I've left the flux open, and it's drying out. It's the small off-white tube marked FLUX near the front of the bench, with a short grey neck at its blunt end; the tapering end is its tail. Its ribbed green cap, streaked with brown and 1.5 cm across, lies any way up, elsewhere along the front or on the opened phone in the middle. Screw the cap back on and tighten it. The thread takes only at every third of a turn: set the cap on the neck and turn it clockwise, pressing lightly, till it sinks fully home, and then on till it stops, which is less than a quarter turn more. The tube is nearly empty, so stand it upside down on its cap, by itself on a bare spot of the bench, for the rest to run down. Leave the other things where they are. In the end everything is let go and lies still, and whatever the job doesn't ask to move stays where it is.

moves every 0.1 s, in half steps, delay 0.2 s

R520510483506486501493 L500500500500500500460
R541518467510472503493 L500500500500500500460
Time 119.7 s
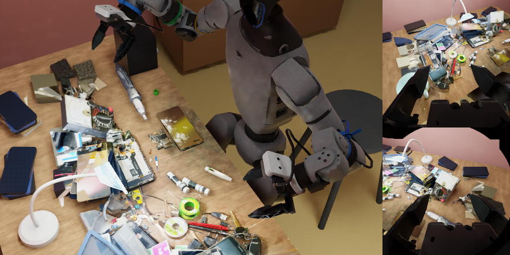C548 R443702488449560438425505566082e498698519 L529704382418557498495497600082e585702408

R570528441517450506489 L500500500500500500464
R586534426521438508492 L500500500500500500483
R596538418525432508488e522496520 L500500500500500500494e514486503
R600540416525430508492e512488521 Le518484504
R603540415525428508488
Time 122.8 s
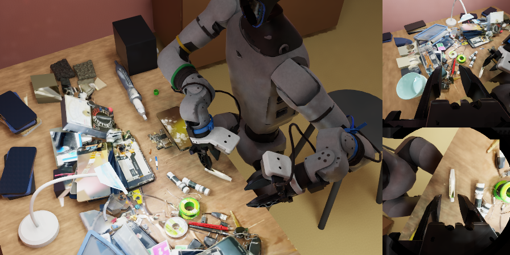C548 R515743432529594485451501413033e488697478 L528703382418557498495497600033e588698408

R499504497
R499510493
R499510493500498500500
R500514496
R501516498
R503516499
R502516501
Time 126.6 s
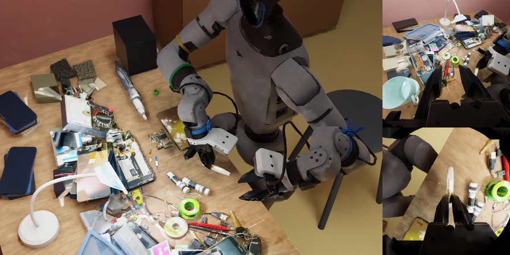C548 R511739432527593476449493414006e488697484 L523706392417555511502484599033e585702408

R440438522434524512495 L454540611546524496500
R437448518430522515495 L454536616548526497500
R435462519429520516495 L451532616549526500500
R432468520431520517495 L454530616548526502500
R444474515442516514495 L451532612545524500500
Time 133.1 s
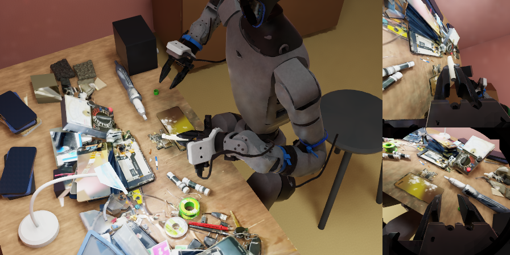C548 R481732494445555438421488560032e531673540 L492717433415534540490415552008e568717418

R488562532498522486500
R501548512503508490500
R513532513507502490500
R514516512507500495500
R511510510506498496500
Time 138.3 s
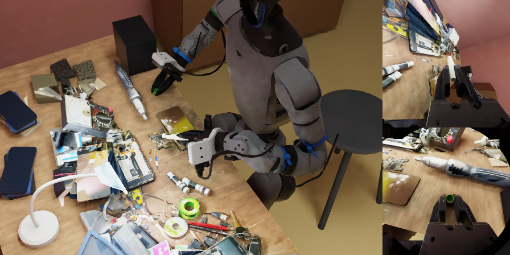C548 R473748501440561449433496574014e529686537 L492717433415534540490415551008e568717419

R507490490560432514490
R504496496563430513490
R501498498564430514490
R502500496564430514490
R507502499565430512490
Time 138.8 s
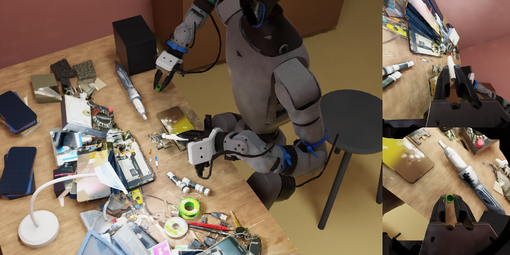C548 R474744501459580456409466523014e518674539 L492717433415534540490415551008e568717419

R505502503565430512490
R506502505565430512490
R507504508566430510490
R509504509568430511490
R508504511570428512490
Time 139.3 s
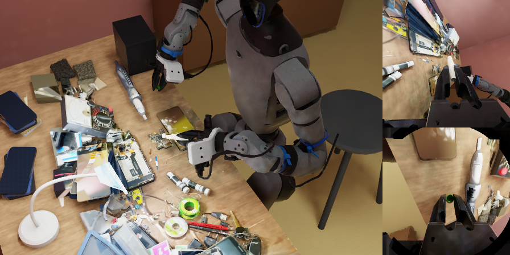C548 R474744500469593479418463457014e508670536 L492717433415534540490415551008e568717419

R508504511570428512490
R507502508568428511490
R507512508556442508490
R505522507544454506490
R503518508527474504490
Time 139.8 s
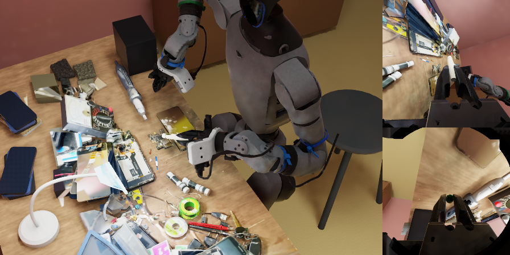C548 R475744501465594506451487414014e502675533 L492717433415534540490415551008e568717419

R499508506514486503490
R498500504506494501490
hold
hold
R497500496
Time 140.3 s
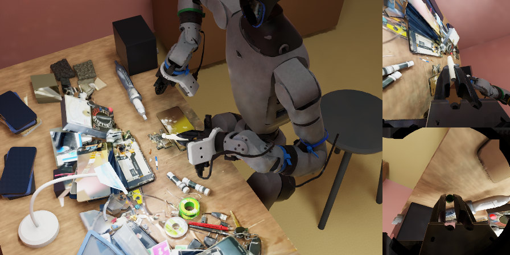C548 R476747502462591515465500406014e501680532 L492717433415534540490415551008e568717419

hold
hold
hold
hold
R500504500
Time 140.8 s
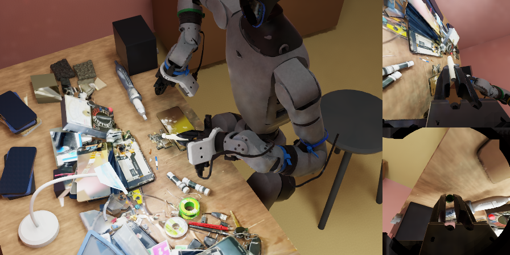C548 R475747501462591515466501406014e501680532 L492717433415534540490415551008e568717419

R500508500
R500510500
R500512500
R500512500
R500512500
R500500500
R500500500
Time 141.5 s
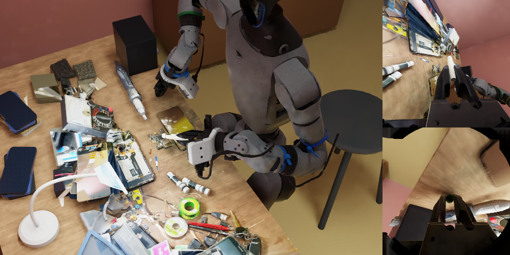C548 R475749501461591515466501406014e501681531 L492717433415534540490415551008e568717419

R502498501
hold
hold
hold
hold
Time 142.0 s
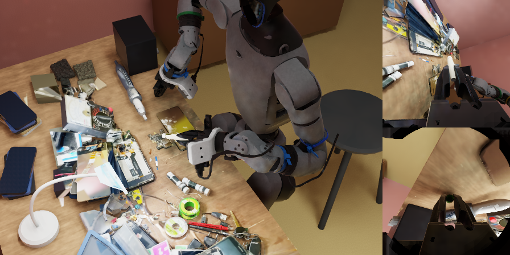C548 R475749501461591515466501406014e501681531 L492717433415534540490415551008e568717419

hold
hold
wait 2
R500500500499500502519
R502500501499500502519
R502500501499500502515
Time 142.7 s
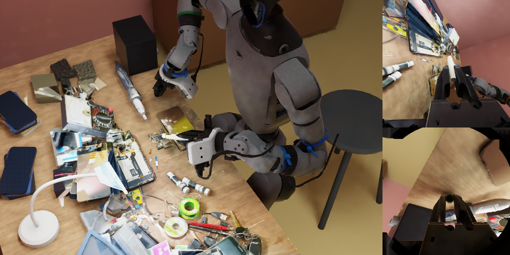C548 R475748501462591515466501406017e501681531 L492717433415534540490415551008e568717419

hold
hold
hold
hold
R503492499497500487500
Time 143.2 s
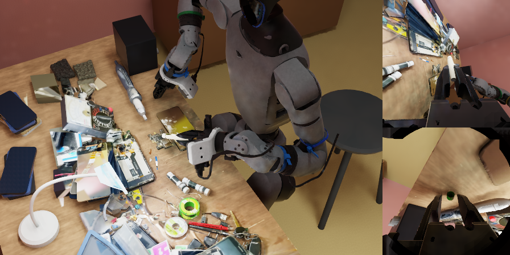C548 R475748501461591514466500406031e501680531 L492717433415534540490415551008e568717419

R503484499493500479500
R504482497486500462500
R506488492479500452500
R506492492478502445500
R509492491477502442500
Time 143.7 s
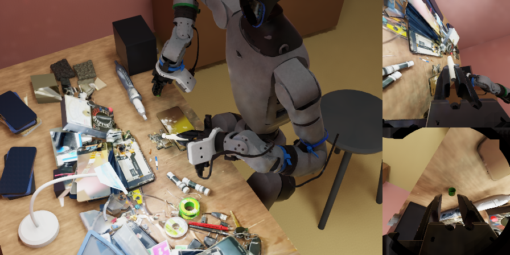C548 R475746502477597509467501406031e499675531 L492717433415534540490415551008e568717419

R508490493477502444500
R504488496478504445500
R504490493480504454500
R503490495485502463500
R503492499491502478500
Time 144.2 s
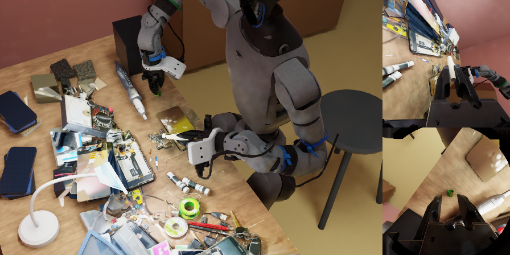C548 R476744500516599494467500406031e495672529 L492717433415534540490415551008e568717419

R497494496494502490500
R496496496
R495496493
R495496493
R495496493
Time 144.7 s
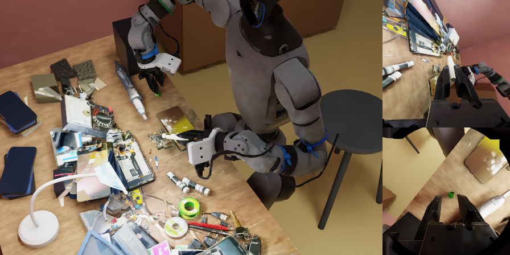C548 R477744501526596492467501406031e493675527 L492717433415534540490415551008e568717419

R494496495
R494496495
R496498496
hold
hold
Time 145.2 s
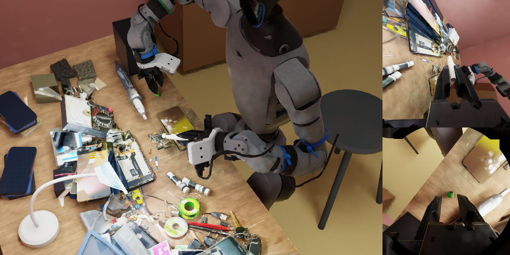C548 R477744501526596491466500406031e493675527 L492717433415534540490415551008e568717419

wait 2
R500506500
R503512499
R503512499
R501514503
R497516505
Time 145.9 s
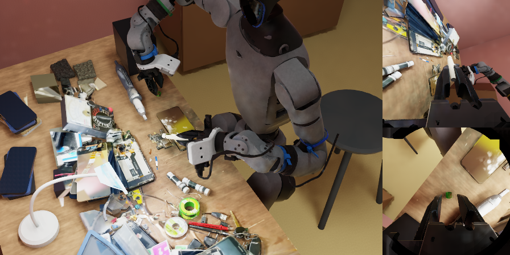C548 R477744500526596490466499406031e493676527 L492717433415534540490415551008e568717419

R499514506
R501514507
R499516506
R499514506
R499514506
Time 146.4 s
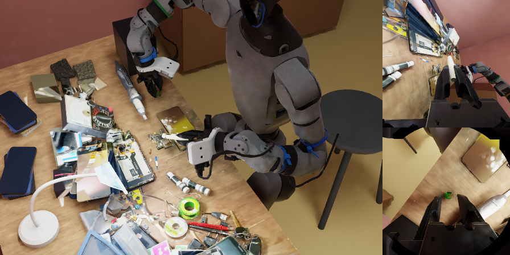C548 R476747500525596490466499406031e493678526 L492717433415534540490415551008e568717419

R497514505
R498512504
R497514505
R500500500500500500500
hold
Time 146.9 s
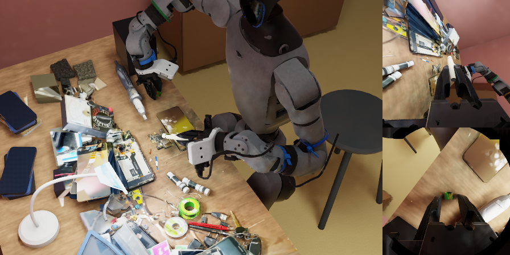C548 R475749500526596490467499406031e492680525 L492717433415534540490415551008e568717419

R502498501
R504500502
R504500502
R503498504
R503498504501500498469
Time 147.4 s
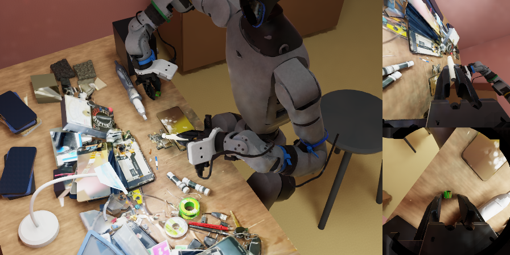C548 R475749500525596490466499406032e492680525 L492717433415534540490415551008e568717419

R503500504501500498469
R503500504500500500482
R504500502500498500487
R501500503500498500487
R500500500500498500487
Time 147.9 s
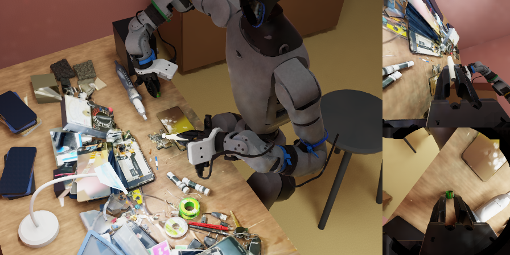C548 R475748500526596490466499406014e492680525 L492717433415534540490415551008e568717419

hold
hold
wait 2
R499474497 L497500501503500499493
R500448496 L496500503505498498493
R495428460487504498490 L493498505508496497493
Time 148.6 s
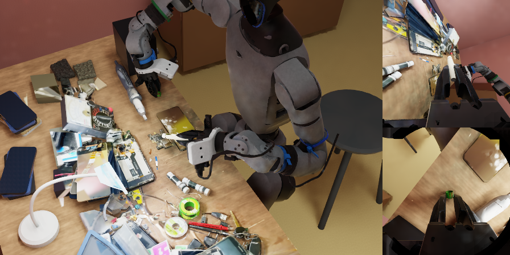C548 R475748500526596490467499406014e492678525 L492717433415534540490415551008e568717419

R491424424478508496490 L492496507512494499493
R488434394468512493490 L492496507513496497493
R488442385466512492490 L490498506513496495493e496502500
R487452378464512491490 L490500506512496493493
R488454376462512490490 L489498508512496493493
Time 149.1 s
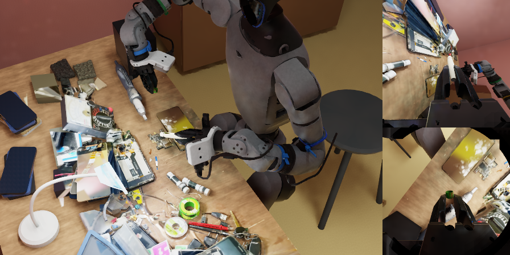C548 R474735488527594478464489407014e491675525 L491717434414533539487412545008e568717420

R486464375462514490490 L486500511512496495493
R483474376462516490490 L482502513512496495493
R480482374462516492490 L479506512508498497493
R478482373462516492490 L477510511504498497493
R478484395469514496490 L480510508
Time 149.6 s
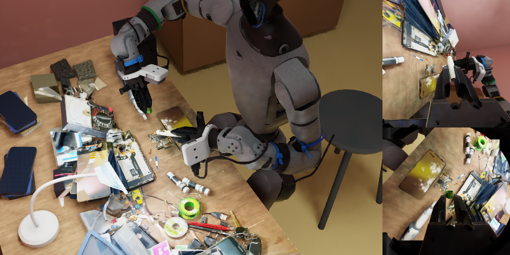C548 R472728458532580449454466418014e486682516 L488717436415533540481409536008e565718421

R479488420477512497490 L485506508
R485490459487508500490 L491502505
R491490478491504500490 L495500502
R493490492 L496498503
R495490493 L496498503
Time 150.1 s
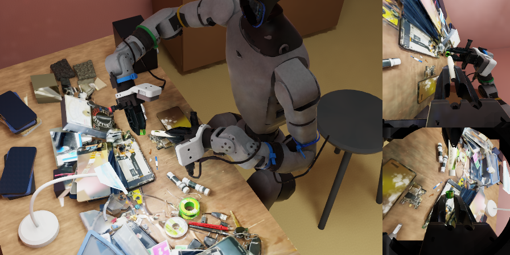C548 R469728443530571436447457427014e483688507 L485719437415535539479409536008e563719422

R497488492 L496498503
R500488491 L497498501
R499490493
R501494494
R502496496
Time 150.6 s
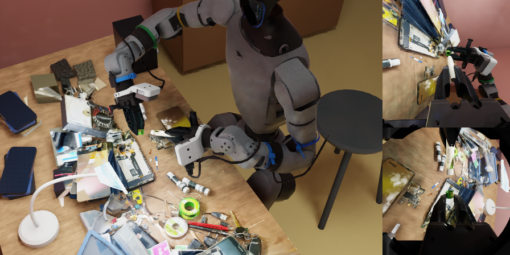C548 R468727443529570435447456428014e483688507 L485719437415535539480409536008e562719422

hold
hold
hold
hold
L497500501
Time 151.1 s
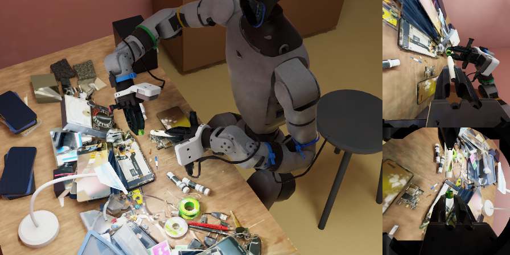C548 R469726442530570435448455428014e483688507 L485719437415534539480409536008e562719422

L495502502
L492502503
L492504503
L492504503
L496504500
L496502500
L493502501
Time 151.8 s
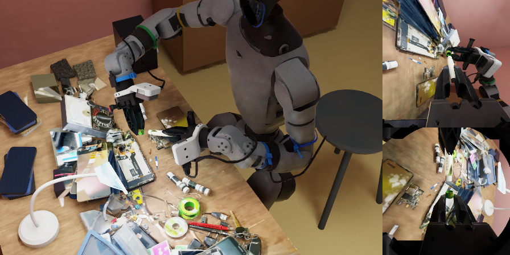C548 R469726442530570435448455428014e483688507 L483719438415534540480409536008e561719423

L492502503
L492504503
L493504501
L494502499
L495502502e488502512
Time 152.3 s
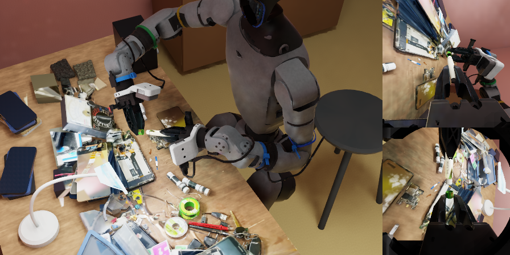C548 R469726442530570435447455428014e483688507 L482720438415534540480409536008e559719423

L494502504e488504516
L493504501
L494506499
L493504501
L495502502
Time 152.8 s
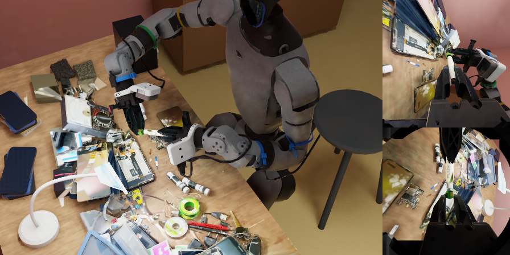C548 R469726442530570435447455428014e483688507 L480720439415534540480409536008e558720425

L494502504
L494502504
L494500504
L494502504e488502514
L494502504e486502515
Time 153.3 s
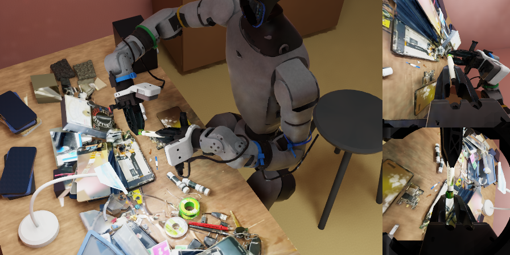C548 R469726442529570435447455428014e483688507 L479721439415535539480409536008e557720425

L494504504
L494502504
L494502504
L494502504
L492502503
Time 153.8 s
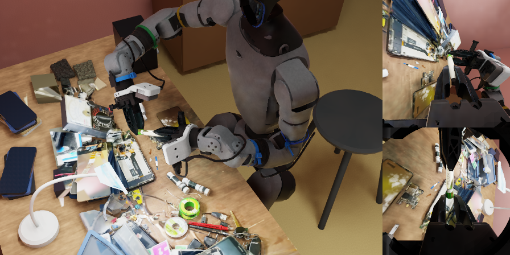C548 R468726442529570435447455428014e483688507 L478721440415534539480409536008e555720427

L492504503
L492504503
L500500500
R504498497 L500500500
R504498496 L503498499
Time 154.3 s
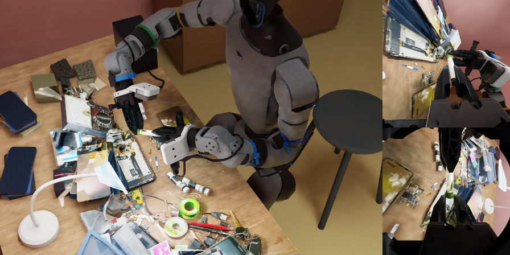C548 R468727443528570435446455428014e483688507 L477722440415534540480409536008e554720428

R504498497
R504498497
R502498496
hold
L500500500474510512493
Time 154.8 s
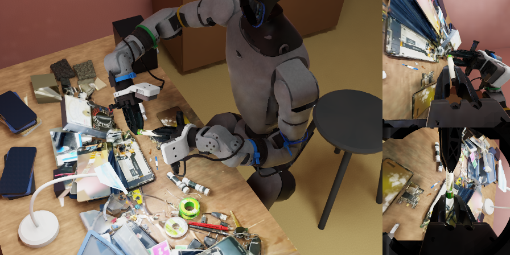C548 R468727443529570435447455428014e483688507 L477722440415535539480409537008e554720426

L500500500450522524493
L499500502429530534493
L497500501425530534493
L497500501423528533493
L499500502423528533493
L499500502424528536493
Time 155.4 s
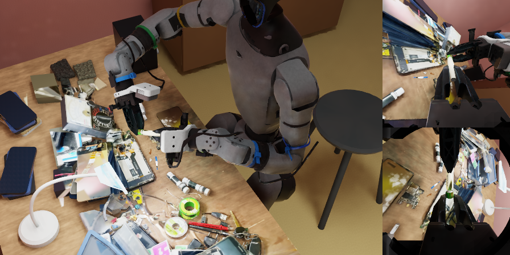C548 R468727443529570435447455428014e483688507 L477722440415534540506430571008e555719419

L499500502424530536493
L497500501424530536493
L498500504425530534493
R501496498 L499500502427528535493
R502496496 L501500503427528535493
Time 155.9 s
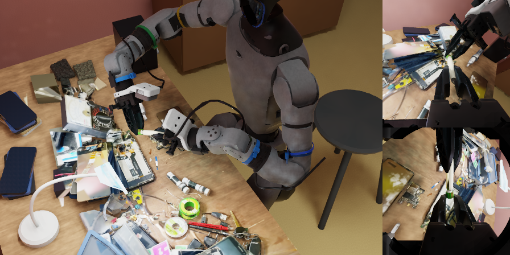C548 R468727443529570435447456428014e483688507 L477722440415535540537484592008e555714407

R502496496 L500500500425530534493
R501496498 L500502500425530534493
R501496498 L500502500425530534493e488476474
R501496498 L500502500424528536493e488478479
R500496496 L500500500424528536493
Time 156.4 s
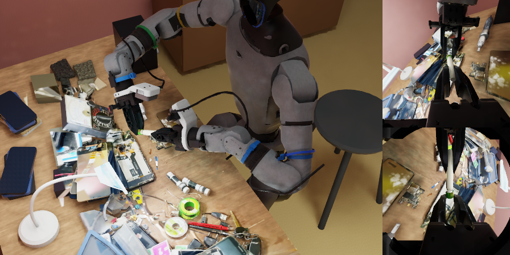C548 R468727443530571436447456427014e483688507 L477722440415534540553549569008e552706397

R500496496 L499502497422530535493
R500496496 L499502497425530534493
R500496496 L499502497424530536493
R500496496 L501502498424528536493
L501502498422528535493
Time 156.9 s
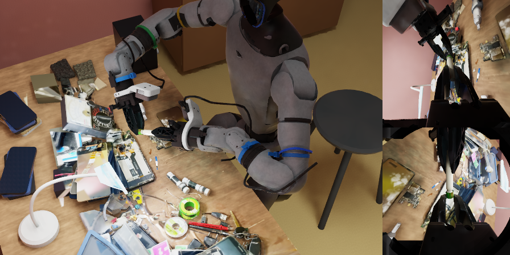C548 R468727443530570435447456428014e483688507 L477722440415534540544588518008e547700392

L501502498422528535493
L501502498422530535493
L501502498422530535493
L500502500422530535493
L500504500422530535493e496488496
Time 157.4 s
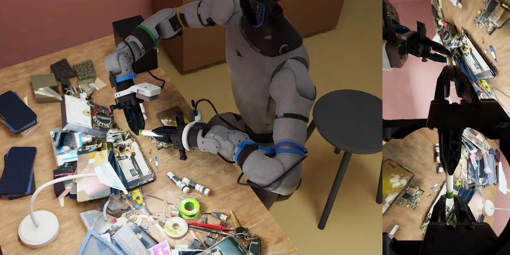C548 R469726442530570435447455428014e483688507 L477722440415534539520591464008e544696390

L500504500422532535493e496488496
L501502498421532534493
L501502498419532533493
L501502498446520524493
R496502503 L500504500473510514493
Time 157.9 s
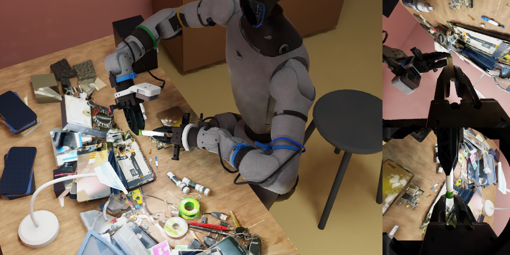C548 R469726442530569435447455428014e483688507 L477721440415535539483553417008e541692389

R496502503 L500500500500500500493
R496502503 L500500500500500500493
hold
hold
hold
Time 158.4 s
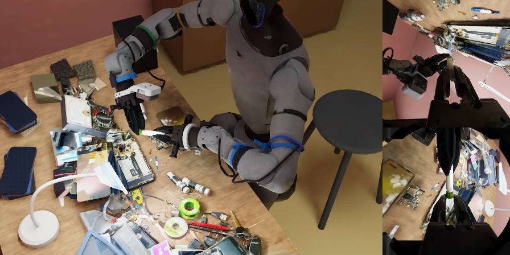C548 R469726443530570435448455427014e483688507 L477722440415534539478545413008e540690388

L498500499474510512493
L498500499448520523493
L500500500430528532493
L500500500428530533493
L504504500454520522493
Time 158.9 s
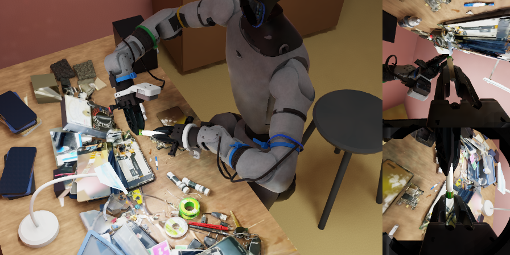C548 R469726442530569434447454428014e483688507 L477721440414535538470527409008e538688388

R505504503 L512510495481508506493e446452520
R507504499 L512506495
hold
hold
hold
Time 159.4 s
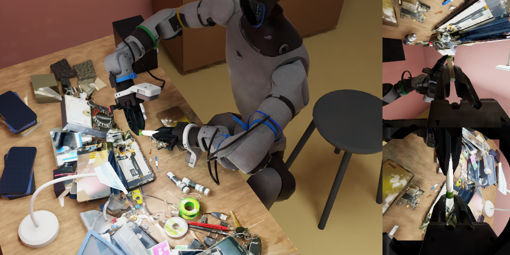C548 R469726442530570435448455428014e483688507 L477722440415535538459499409008e526677391

hold
hold
L498498499499502502525
L498498499499502502525
L496496498501500503518
R504502502 L492490498
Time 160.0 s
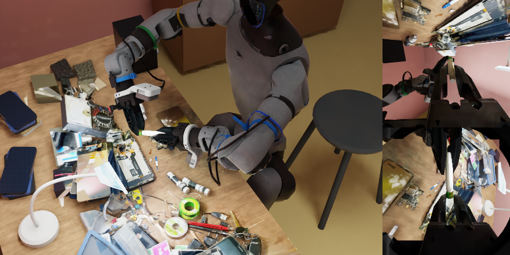C548 R468726442529570434447454429014e483688507 L478723440415537539458498409029e526677391

R504502500 L494490499
L496492500
L497496501
L497498501529490487500
L497500501557478475500
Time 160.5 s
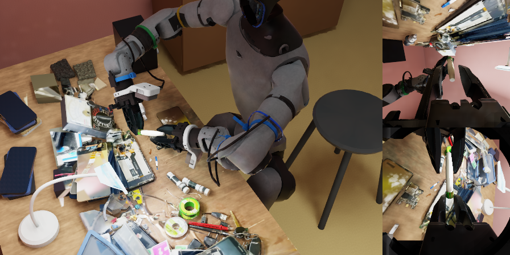C548 R468726442529570434447455428014e483688507 L477722440415535539458498409032e527678391

L496500498592462458500
L496496500609456451500
L495492497620452448500
L495492497621450446500
L496494498621450446500
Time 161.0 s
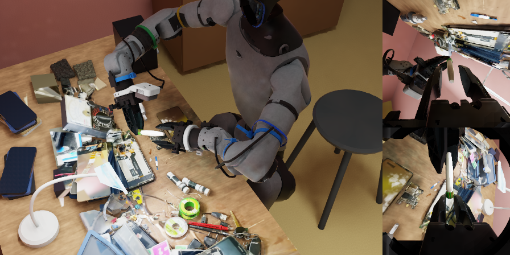C548 R468726442529570435447455428014e483688507 L478723440415535540484555418032e530683390

L495492502621452446500
L496490504622454447500
L495486506624454448500e552548508
L495484506623454449500e552552512
L492482503623452449500
